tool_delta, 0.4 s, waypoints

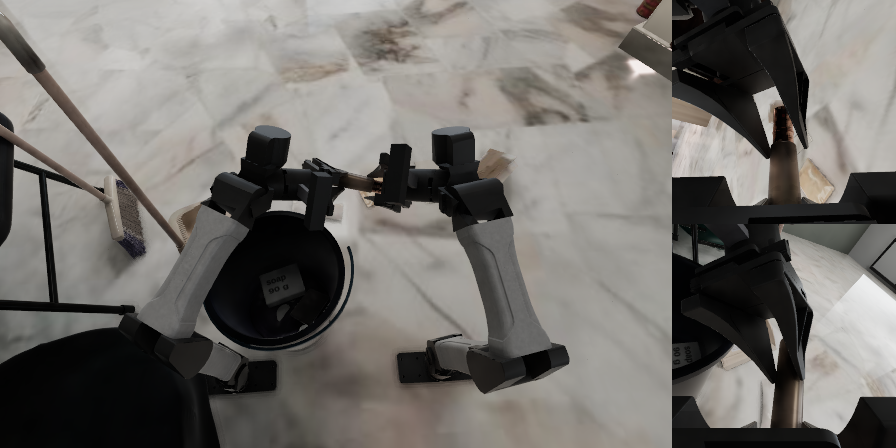R 59 596 404, -85 40 34, 14 -44 89, 41. L -4 592 421, 87 43 24, -19 75 -63, 29. Camera 951, -2 88 47, 100 2 0

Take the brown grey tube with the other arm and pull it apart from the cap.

R487501488499497502501 L500497499501500502471
